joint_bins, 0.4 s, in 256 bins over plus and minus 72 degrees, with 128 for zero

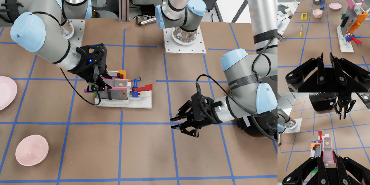R joints 96 -84 102 -107 -59 280, 481 -49 253, -7 50 -86, 99 -5 -12, 36. L joints -77 -111 -97 -73 52 108, 610 203 171, -2 -64 -77, -100 4 0, 27. Camera 826 17 823, -47 7 -88, 2 100 7

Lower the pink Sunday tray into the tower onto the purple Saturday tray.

126 124 136 127 128 126 1 128 128 128 128 128 128 81
